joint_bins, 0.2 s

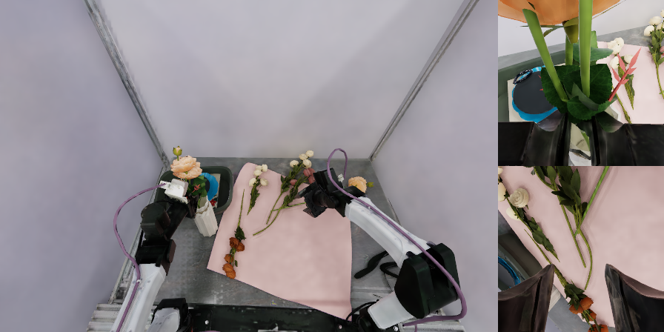R joints 21 95 75 -37 4 75, 381 -125 148, 53 14 -84, -66 -55 -51, 55. L joints 4 53 37 9 20 4, 345 270 256, 95 -28 -12, -28 -96 0, 14. Camera -48 55 884, 64 4 -77, 3 -100 -2

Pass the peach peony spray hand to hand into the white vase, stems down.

121 158 161 100 125 137 169 128 128 128 128 127 128 0
